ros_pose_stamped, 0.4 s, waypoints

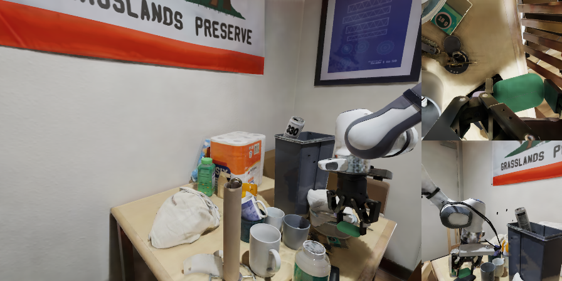R 428 -56 137, -16 11 -98, -95 25 18, 62. Camera 278 613 511, 76 -62 -21, -63 -77 1
pose: {position: {x: 0.4277, y: -0.0560, z: 0.1365}, orientation: {x: 0.606, y: -0.789, z: -0.090, w: 0.030}}
gripper: {position: 0.0618}

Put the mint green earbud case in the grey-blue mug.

pose: {position: {x: 0.4216, y: -0.0902, z: 0.0391}, orientation: {x: 0.719, y: -0.691, z: -0.071, w: 0.029}}
gripper: {position: 0.0216}
